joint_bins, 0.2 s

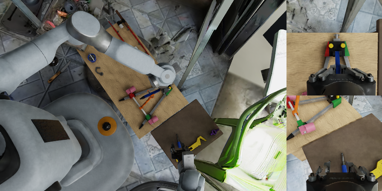R joints -21 26 -57 82 42 -11 -28, 428 -275 215, 24 47 -85, 87 -50 -3, 39. L joints -8 -80 77 -61 -153 28 -58, 527 -2 241, 6 0 -100, 1 -100 0, 12. Camera 279 -181 1424, 13 17 -98, 81 -58 0

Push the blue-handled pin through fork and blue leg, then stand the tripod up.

131 129 126 125 124 126 123 100 128 128 128 128 128 128 128 0
